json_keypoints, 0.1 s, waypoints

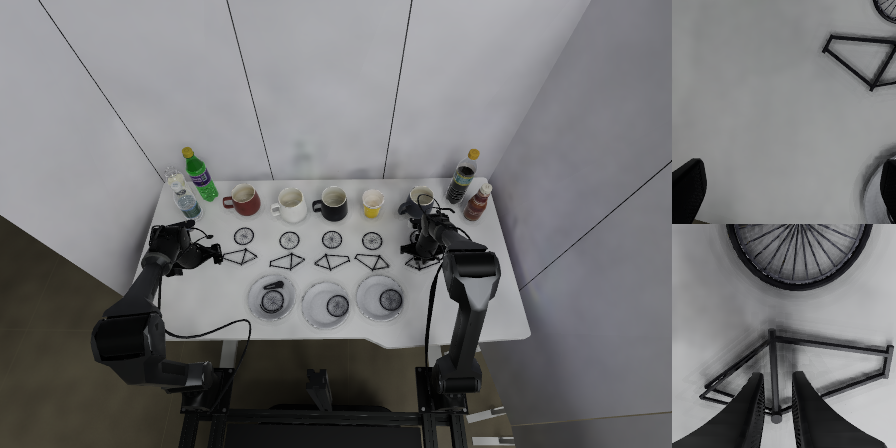R 368 -293 21, -1 0 -100, 0 -100 0, 15. L 293 348 145, 15 5 -99, 31 -95 0, 99. Camera -122 -43 1077, 51 1 -86, 1 -100 -1
{"right": {"points": [369.3, -293.3, 140.9, 368.0, -276.1, 20.9, 367.9, -310.7, 21.0]}, "left": {"points": [274.8, 342.1, 263.1, 311.8, 291.4, 144.7, 274.8, 404.8, 144.7]}}

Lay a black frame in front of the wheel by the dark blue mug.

{"right": {"points": [350.0, -305.7, 194.4, 347.9, -267.8, 74.4, 348.1, -344.0, 74.5]}, "left": {"points": [276.7, 342.8, 263.3, 312.4, 291.5, 144.7, 274.8, 404.8, 144.5]}}
